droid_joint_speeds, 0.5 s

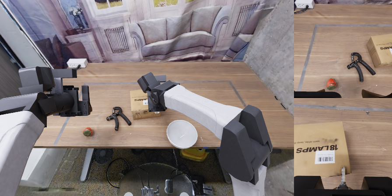R joints 37 120 104 -42 25 28, 429 4 113, 63 -5 -77, 0 -100 7, 21. L joints 14 74 73 -42 11 9, 338 305 233, 75 -2 -66, -1 -100 1, 74. Camera 9 45 645, 69 1 -73, 0 -100 -2

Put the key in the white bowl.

[-0.09, -0.44, -0.61, 0.17, -0.16, -0.15, 0.79, 0.00, 0.00, 0.00, 0.00, 0.00, 0.00, 0.01]
